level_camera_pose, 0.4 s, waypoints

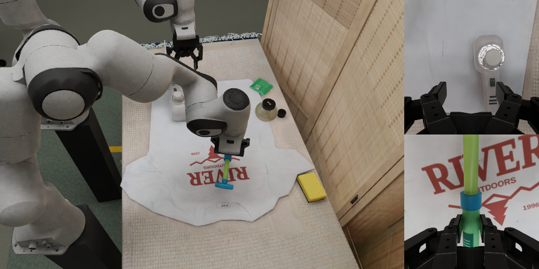R 108 890 607, 4 98 20, -99 1 15, 23. L -53 791 920, 4 98 -17, -98 1 -18, 64. Camera 995, 1 80 60, 100 -1 0
R527722402504598520401501515023 L487698480504598483402501482064

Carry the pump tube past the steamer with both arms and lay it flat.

R519721414499599517400500494000 L500700471503598482402500480063
